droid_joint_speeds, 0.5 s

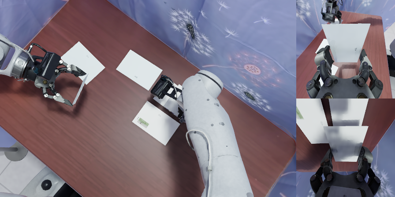R joints 5 -84 -39 -51 -10 -38 47, 515 -94 64, 5 0 -100, 100 0 5, 84. L joints 60 -17 -32 -97 57 -40 27, 342 201 173, 24 -91 -34, -97 -26 0, 84. Camera 311 -64 956, 16 10 -98, 58 -81 1

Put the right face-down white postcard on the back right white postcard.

[-0.10, -0.17, 0.02, 0.25, 0.04, -0.04, 0.04, 0.36, 0.00, 0.00, 0.00, 0.00, 0.00, 0.00, 0.00, 0.36]
